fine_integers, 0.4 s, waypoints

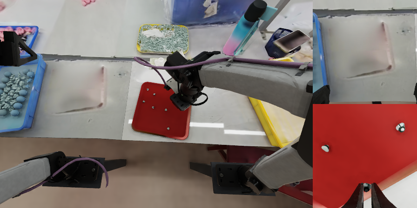R 257 -97 53, -1 0 -100, 65 -76 -1, 8. L 273 361 315, 47 3 -88, 1 -100 -2, 90. Camera 54 -5 577, 36 3 -93, 3 -100 -1
25664,-9654,5252,-29448,-10837,125,811,27269,36080,31472,-30210,-20,-7616,8960

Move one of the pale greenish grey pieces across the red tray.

25830,-9494,3142,-29486,-10715,44,352,27265,36079,31474,-30210,-19,-7616,8960
